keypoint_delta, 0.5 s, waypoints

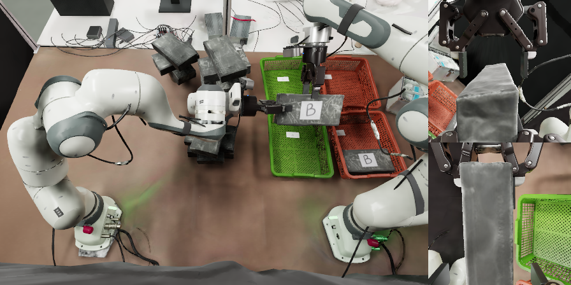R 330 700 524, 1 72 -70, 1 70 72, 88. L 255 726 499, 100 2 -2, 0 -70 -72, 49. Camera 1095, -1 90 44, 100 1 0

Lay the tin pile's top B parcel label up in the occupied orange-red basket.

R501510490498528528497473471 L500500500500528528500473471
